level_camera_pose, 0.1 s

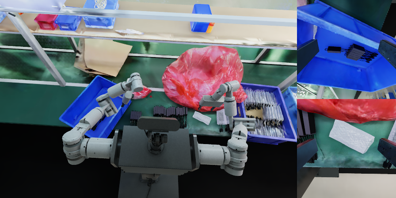R 484 1121 574, -1 100 5, 100 2 -4, 94. L -168 1056 611, -33 94 2, -7 -1 -100, 93. Camera 1275, 2 86 51, 100 -2 0
R621780394499600505600502496094 L458764403467594502493499400093

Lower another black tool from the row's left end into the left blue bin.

R621780394499600505600501496094 L470768397469595501494500400094
